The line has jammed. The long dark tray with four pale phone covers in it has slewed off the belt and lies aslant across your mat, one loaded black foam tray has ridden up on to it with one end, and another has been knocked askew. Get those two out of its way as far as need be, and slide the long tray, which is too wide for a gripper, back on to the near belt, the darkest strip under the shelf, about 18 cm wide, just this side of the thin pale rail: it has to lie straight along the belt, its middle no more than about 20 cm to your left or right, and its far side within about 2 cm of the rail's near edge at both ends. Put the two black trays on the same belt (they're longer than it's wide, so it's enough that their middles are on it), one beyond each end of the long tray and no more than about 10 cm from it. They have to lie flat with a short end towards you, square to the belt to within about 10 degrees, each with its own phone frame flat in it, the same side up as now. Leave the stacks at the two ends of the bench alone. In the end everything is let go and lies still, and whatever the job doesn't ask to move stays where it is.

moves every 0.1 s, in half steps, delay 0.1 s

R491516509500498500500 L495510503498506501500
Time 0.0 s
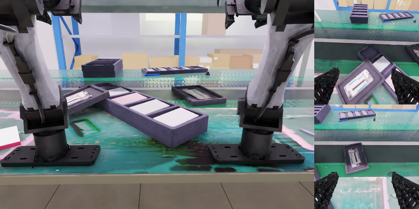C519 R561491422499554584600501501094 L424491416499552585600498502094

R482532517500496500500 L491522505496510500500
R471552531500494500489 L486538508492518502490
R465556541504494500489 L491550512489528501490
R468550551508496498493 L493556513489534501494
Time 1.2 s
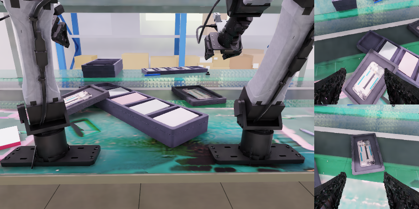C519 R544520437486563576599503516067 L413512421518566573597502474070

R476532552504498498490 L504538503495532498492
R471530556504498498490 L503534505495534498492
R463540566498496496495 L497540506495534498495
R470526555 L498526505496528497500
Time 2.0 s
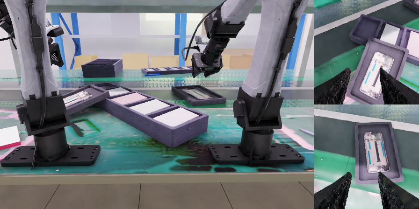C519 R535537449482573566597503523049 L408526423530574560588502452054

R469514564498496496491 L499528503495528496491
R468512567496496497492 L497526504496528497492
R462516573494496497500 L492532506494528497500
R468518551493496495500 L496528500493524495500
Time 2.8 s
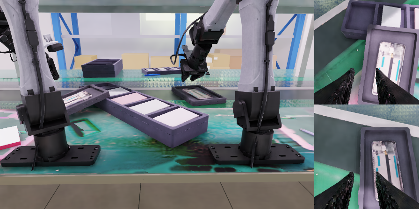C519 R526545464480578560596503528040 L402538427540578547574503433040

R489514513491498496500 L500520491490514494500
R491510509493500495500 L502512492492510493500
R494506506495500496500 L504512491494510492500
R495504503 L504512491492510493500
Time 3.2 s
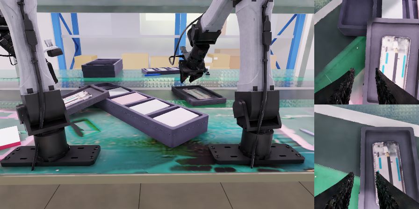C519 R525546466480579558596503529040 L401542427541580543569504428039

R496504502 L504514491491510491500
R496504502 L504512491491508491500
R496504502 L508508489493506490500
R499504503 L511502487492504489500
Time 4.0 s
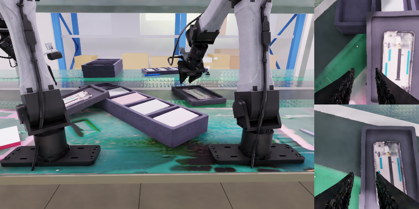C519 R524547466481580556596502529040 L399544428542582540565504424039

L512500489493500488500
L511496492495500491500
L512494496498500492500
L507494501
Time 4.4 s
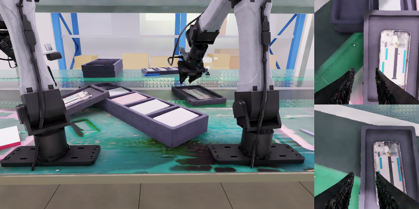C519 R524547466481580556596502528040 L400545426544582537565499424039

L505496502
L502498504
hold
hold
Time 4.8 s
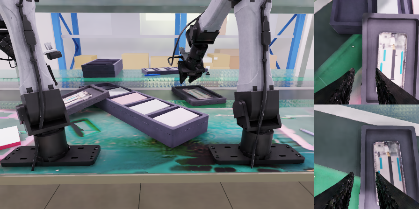C519 R524547466481581556596502528040 L401544426546581537565498424039

hold
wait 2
R494516506 L504520507502500499500
R488534511497498499500 L507538512505500497500
R488532511 L507536512
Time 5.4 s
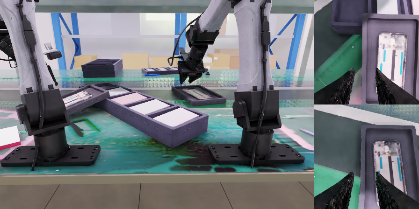C519 R524548466482581555596502528040 L401545427546580538565498424039

R485530515 L511546512504500495500
R484518517507500501500 L514544513
R485516522508500502500 L515546515505500497500
R485520519508500502500 L514544513
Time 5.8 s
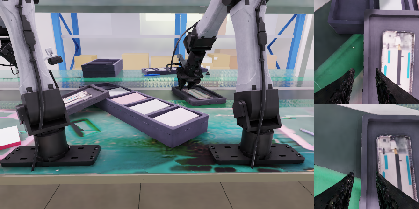C519 R523555466482583552596502529040 L401550428548579539565498424039

R489518517507500501500 L514538513503498496500
R490508515508500502500 L513528511
R491506512508502502500 L516526509
R492510511505502502500 L520526507
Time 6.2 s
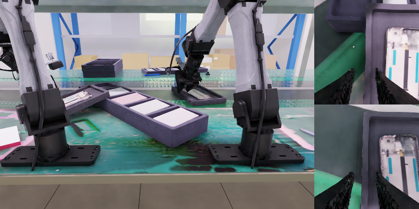C519 R522558468482583553595502530040 L401553429548577541566499425039

R494516510 L522530507
R495520507 L523532506
R495514507 L521530505
R496506509508502502500 L518524504
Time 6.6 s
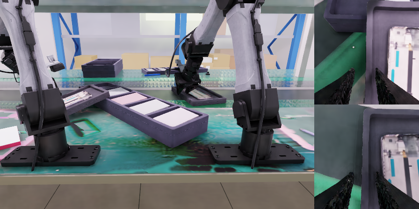C519 R521560468482583552595502530040 L401556430548577541566499425039

R495502507506502503500 L518518504
R496504505 L517516502
R496506500 L519514501
R497506499 L518516499
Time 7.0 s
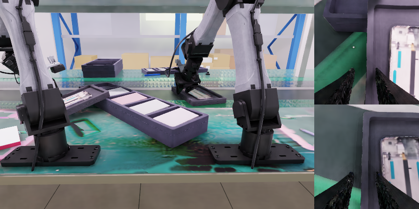C519 R521560469482582554595502530040 L402556430548577542566499425039

R496508497 L516512500
R499508494 L507506501
R500508496 L505504502
R501504497 L505504502
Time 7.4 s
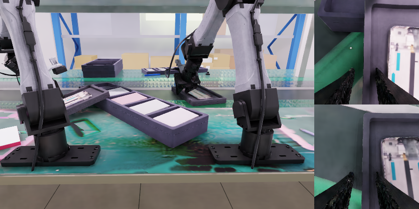C519 R521560469481582555596503529040 L403558430549577541566498425039

L504504500
L504504500
L504504500
L504504500
L504504500
L504504500
L504504500
L504504500
R500500500499498498460 L504504500503502501461
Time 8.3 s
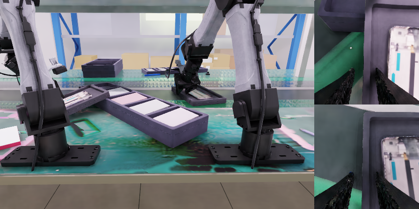C519 R521560469481581555596503529040 L403558430549577541567498426039

R500500500499498498460 L504504500503502501461
R500500500499500498482 L495502512507502505480
R499500498500498500490 L497504504503502505490
R499500498500498500490 L497504504502502504490
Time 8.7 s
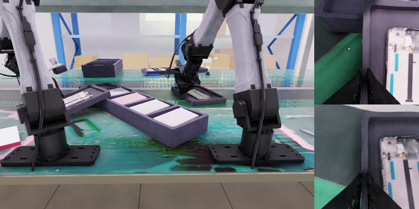C519 R521560469482582555596502529011 L404558430550576541567496426011

R499500498500498500490 L497504504502502504490
R497466515509498500490 L503476505503500501490
R497432533520498499490 L508448507504500495490
R507426530518500499490 L508424507
R517420527515502499490 L506402508
R538416525515504499490 L498382508504496500490
R555414523513506500490 L490370507503492501490
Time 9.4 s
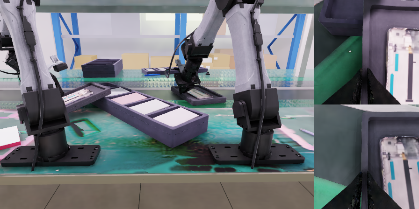C519 R521560470482582555596502529011 L404554431551576540566496425011

R573416522513508500490 L470394521499480503490
R580416523516510500490 L454424532495468503490
R555420523516506500490 L460450524494470501490
R552424520516504500490 L447470528490464503490
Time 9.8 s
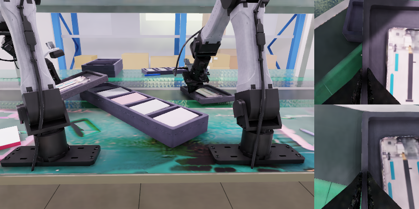C519 R533559470487583554598501522011 L400543436546576545572498430011

R555430518514502501490 L431480541489458506490
R549430519515502503490 L431482544490464507490
R561428520517504502490 L423486551491460509491
R567428519516504500490 L417486553491456509490
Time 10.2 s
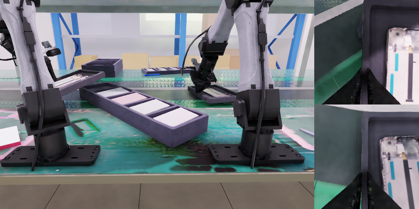C519 R541559470489584554598501518011 L394543441539579547582494443011

R551428518516502500490 L429484545494462510491
R557428517516504500490 L423482551495460512491
R561428520516504500490 L417482553493456513491
R550426521516502500490 L424478550495462512491
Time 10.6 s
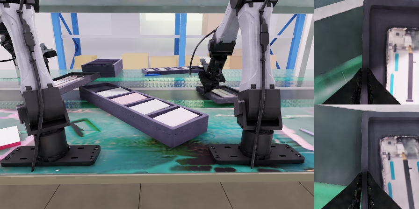C519 R550559470492584553599501513011 L386545447530583548591491459011

R562426523516504500491 L419480552495460512491
R565426524516504500491 L415480553493456513491
R552428524518502499491 L424478545495462512491
R562434523516502500491 L422482544492458511490
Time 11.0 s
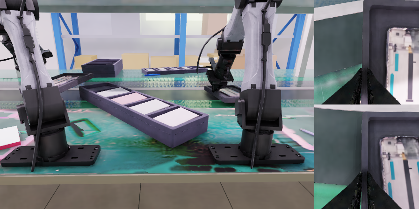C519 R560558470494584554600502508011 L376547455519585549597493476011

R566440521513504500491 L419484544492456511490
R553440523513502500491 L429482536494462510490
R555452523513502500491 L442500522493468508490
R551468518511500499491 L452514512493472508490
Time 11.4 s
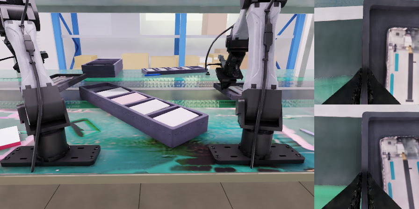C519 R570555471497583556600501503011 L367548462508587548600495492011

R550482516509500500491 L460520510495480507490
R551492518507502501491 L466522509498486510490
R536496517507500501491 L467516511502490512491
R520496521509498500491 L469514510505492513491
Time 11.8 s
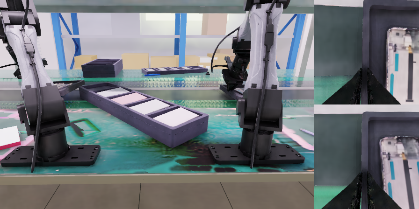C519 R576558470498584554600502500011 L366556462506590543600493500011

R509482525512496498491 L472508508504494512491
R507482526513496500491 L474510507504494512490
R506488524513496500491 L472508508504496512491
R505492522511496499491 L474510507504496512491
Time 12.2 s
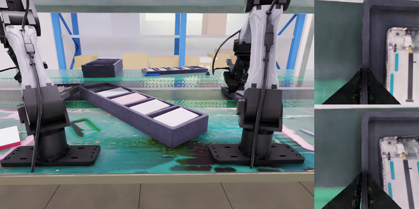C519 R577560470498584554600502500011 L365560462505590543600494501011

R506492520511496499491 L474506507503496510491
R504494516509496500491 L476504506503496510490
R505496513509496500491 L476506506503496510490
R504500512509496500491 L477508503503496510490
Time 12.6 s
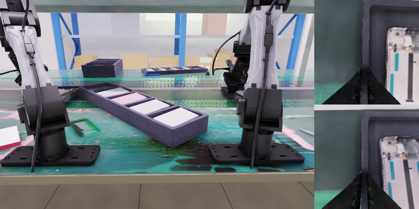C519 R578560471498584555600502500011 L365563462505590544600494501011

R503504510507496501491 L475508504503496510491
R503504510507496501491 L475506504503496510490
R502502508505496502491 L477504503500496509490
R503500505 L478502501500496509490
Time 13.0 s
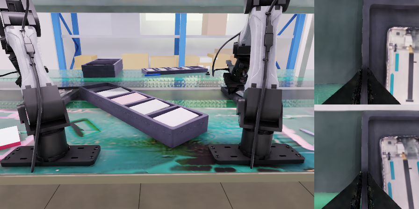C519 R578561472498583556600502500011 L365564463504589545600495501011

R503500505 L478500501500496509490
R503500505 L478500501500496509490
R503500505 L478502501499496507490
R503500505 L478500501499496507490
R503500505 L478500501499496507490
R500500504 L478500501499496507490
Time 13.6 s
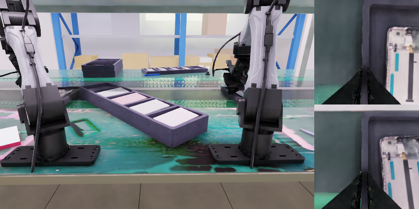C519 R578561472498583556600502501011 L365564463504589545600495501011

R500500504 L480500501499496507490
L480500501499496507490
L483500502501496506490
L485500501501498506491
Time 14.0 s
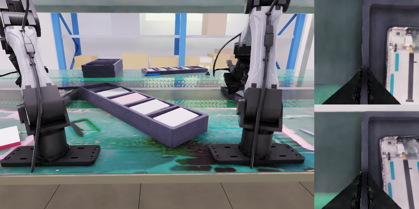C519 R578561472497582557600503501011 L365564463503589545600496502011

L492500502
L495500503
L496500502
hold
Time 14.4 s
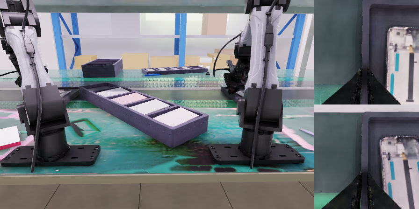C519 R578561472497582557600503502011 L364564463501590545600497502011

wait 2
R498500501501500497525 L498500501500500500525
R498500501499500498525 L501500502500500500525
R499502498499502498520 L503500501501500497520
R498498492 L517500498500504491500
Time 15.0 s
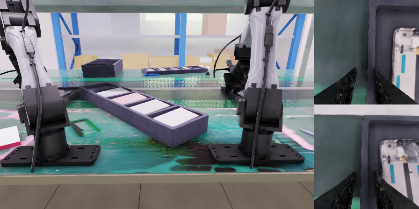C519 R578561474496581559600502503034 L361564463497589545600502504034

R499496489496504500500 L516502496498504492500
R502496490496504500500 L517502498498504492500
R503476489496504500500 L517482498500504491500
R502456490496504500500 L516464496501502493500
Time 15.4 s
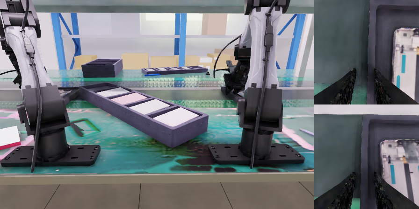C519 R578562474496581559600502503034 L361564463497589545600501504034

R500414487496504500500 L518422495499504494500
R496372484496504500500 L519382492500504496500
R480370472499506498500 L540384476500510496500
R465386455500508496500 L566414453497516495500
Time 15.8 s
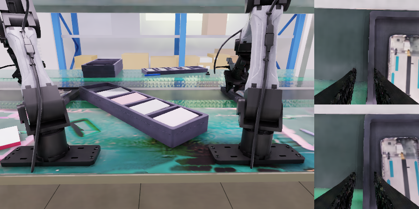C519 R578555472495583556600503503034 L360556465497589546600501504034

R447426431495508496500 L590436431492520493500
R455468438490508498500 L578438447495518496500
R458490434487510498495 L578432458503520501492
R461492432489512497495 L584438457504524503492
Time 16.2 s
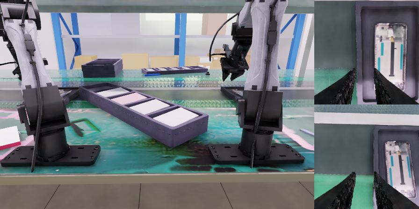C519 R570544466496582557600502503034 L368554457503591540600498498033

R450486420491512496500 L598446445503526501495
R461474439497510495500 L576442464506522503500
R463470445499512494500 L573442467509522504495
R463478440497514495500 L574446465510524506495
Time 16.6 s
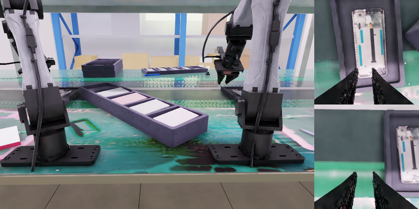C519 R562545456498585553600502502030 L378552450507593536599497489026

R454484427494514494500 L589452450506526503500
R465482439495512496500 L573450463509522504500
R470480439494514494494 L572448466509522504495
R469484435494516494494 L577452461509522504495
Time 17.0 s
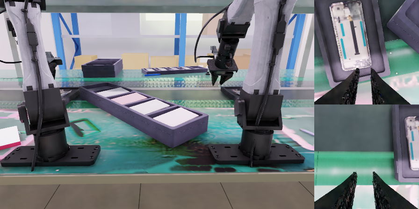C519 R553544447500586552600500500028 L389551443510593535598498478021

R456488422492516493500 L589458450505526502500
R468488436494514494500 L576458459507522501500
R472488435494516494500 L573458458508522502495
R474490430494518492500 L577464449505522502495
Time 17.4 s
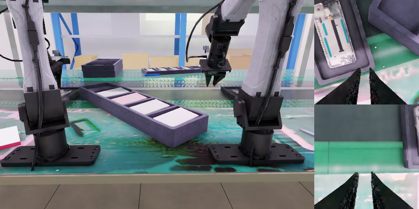C519 R545544439501587550600499499025 L397550438512593534595498470018

R463490418492516493500 L590468440503524501500
R474488435494514494500 L574466456505520502500
R480490433494518492494 L574468451504520500500
R478494430493520490494 L577472445503522501500
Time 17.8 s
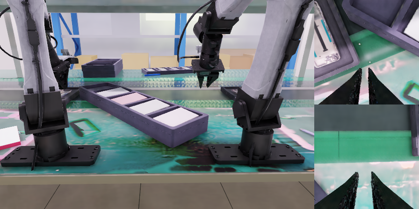C519 R537543430502588547600499497023 L407549432515594532592499461014

R466494416493518490500 L589476434500524500500
R482492433495516491500 L574474447500520500500
R489490433495520491500 L572476443500520500494
R485492431494520489500 L574482435497520499494
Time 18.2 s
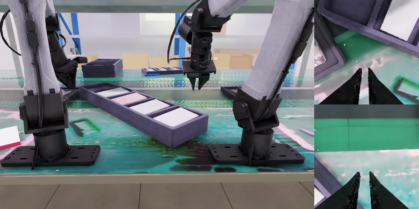C519 R528544421504590544600498496019 L417547428517593531588500452013

R474492418494518489500 L587488421496522500500
R486490435497516490500 L571484433497518499500
R492486438497520490494 L564490434496516500500
R489484438499522489494 L562500433496514500500
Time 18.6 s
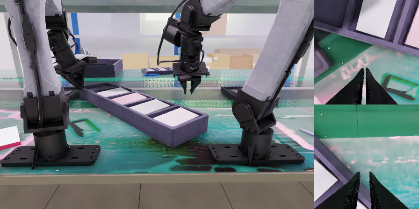C519 R520545412505591541600497495018 L427547422520593529583500444007

R477482428498520488500 L572510427494516501500
R485480447499518489500 L555504438496512502500
R486478453501520488500 L537498451497506504494
R483480448501520488500 L525498457497502504494
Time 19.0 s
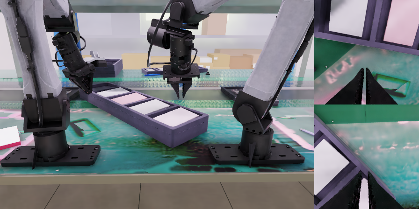C519 R513545401508593537599496491014 L437549415523594525577498436000

R472480435500518487500 L526502456
R485480451501516488500 L521500459
R489480454501520488500 L512496468
R487480450500520487500 L504492478
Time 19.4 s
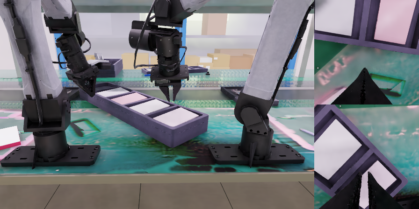C519 R505545392509593534599494490014 L440550412523595522575497434000

R474480439500516487500 L503490480
R485480451502514487500 L503490480
R490482451500516487494 L503490480
R485482447500516487494 L502492483
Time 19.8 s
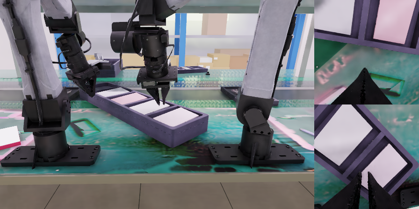C519 R497545384511594533599493486012 L440550411522595523576498435000

R471484434497514486500 L501494486
R487484446497512486500 L501500488
R494490451495514487500 L502502490
R501492456497514486500 L501502493
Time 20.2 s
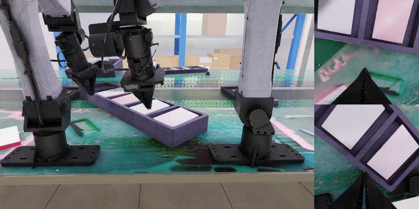C519 R489545375513594531598492484005 L440549410522594525577500436000

R497494456497512486500 L502502495
R498494458497510486500
R505492468497510486500
R513490477499508485500
